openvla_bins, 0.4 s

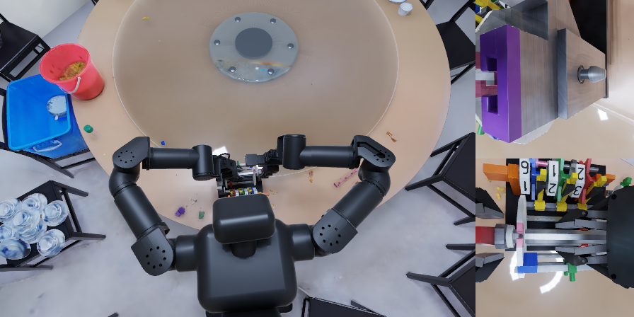R 114 57 1135, -26 35 90, -11 -94 33, 43. L 12 74 1154, 50 24 83, -10 -94 33, 29. Camera 1258, -2 -33 -94

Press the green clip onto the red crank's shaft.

134 121 102 127 126 130 105 115 123 103 127 128 126 71
